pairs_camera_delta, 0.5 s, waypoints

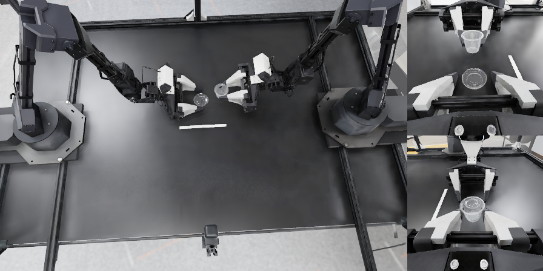R 62 -135 829, -97 13 21, -5 -94 34, 33. L -16 -117 855, 95 5 31, 7 93 -36, 63. Camera 773, 0 -34 -94

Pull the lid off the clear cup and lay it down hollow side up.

R: position x=-40 y=+3 z=-2 rotation rx=+0.0 ry=+0.1 rz=+0.0 grip=-3 | L: position x=-44 y=-5 z=-19 rotation rx=+0.2 ry=+0.2 rz=-0.2 grip=+1
